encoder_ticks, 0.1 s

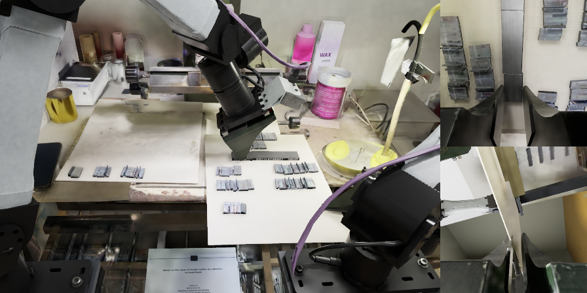R joints -60 144 50 -75 -49 -68, 124 -235 4, 33 94 -12, -27 -3 -96, 10. L joints -46 115 77 -30 21 42, 267 -106 25, -2 -49 -87, -100 4 0, 23. Camera -246 2 416, 80 -10 -60, -9 -100 4
1362,3690,2617,1195,1496,1274,10,1520,3361,2926,1705,2283,2525,23

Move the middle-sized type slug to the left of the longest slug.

1362,3690,2617,1195,1496,1274,0,1520,3361,2926,1705,2283,2523,35
